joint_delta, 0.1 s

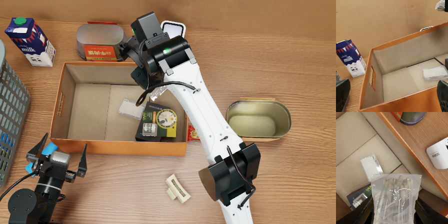R joints 32 129 136 -74 -4 -21, 436 33 222, 30 27 -92, 79 -60 8, 41. L joints 2 1 1 -5 9 19, 242 230 189, 99 -13 -10, -15 -95 -28, 94. Camera 64 -44 923, 36 2 -93, 6 -100 0

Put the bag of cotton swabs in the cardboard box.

R530572516508482449494
